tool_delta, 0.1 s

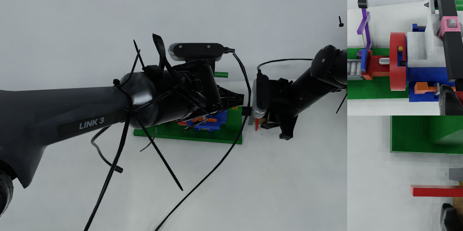R 193 513 468, -31 91 29, 15 -25 96, 15. L 38 393 418, 11 71 70, 99 -1 -15, 14. Camera 547, -4 72 69, 100 5 0

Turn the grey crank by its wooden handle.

R500492499500500500494 L500500500500500500495
